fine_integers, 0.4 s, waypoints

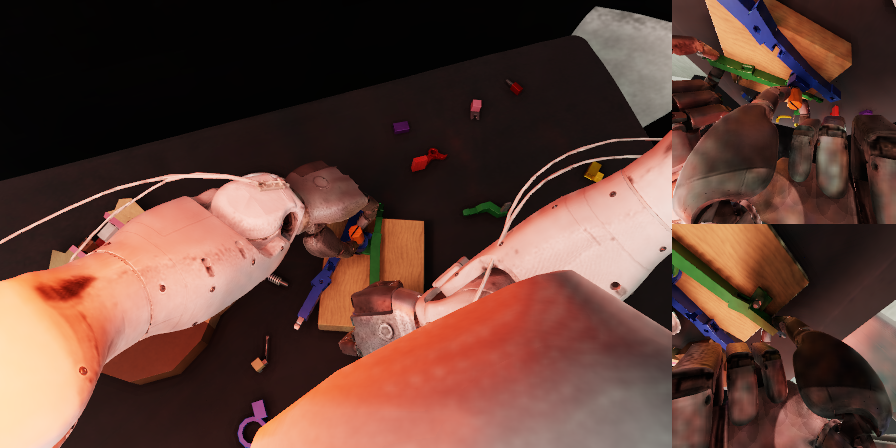R 288 -37 53, 27 -5 -96, -47 -88 -9, 9, tips -46 -85 192, -46 -103 194, -28 -77 96, -8 -81 89, 9 -88 81. L 422 -64 84, -14 -24 -96, 69 -72 8, 17, tips -52 79 193, -49 105 193, -29 79 95, -10 81 92, 9 87 82. Camera 186 62 801, 34 -14 -93, -37 -93 0
28799,-3652,5255,-29939,7689,-4229,928,-4627,-8462,19208,-4622,-10299,19437,-2809,-7669,9626,-799,-8121,8945,946,-8848,8069,42233,-6436,8444,27472,10823,-3249,1747,-5212,7876,19286,-4886,10549,19274,-2873,7873,9532,-970,8081,9161,876,8748,8155

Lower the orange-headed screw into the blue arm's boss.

28799,-3654,5254,-29939,7689,-4229,0,-4641,-8444,19219,-4624,-10304,19439,-2805,-7664,9631,-798,-8120,8946,946,-8848,8069,42326,-6428,8361,28938,6988,-3568,0,-5212,7876,19286,-4864,10489,19248,-2875,7875,9530,-970,8081,9161,876,8748,8155
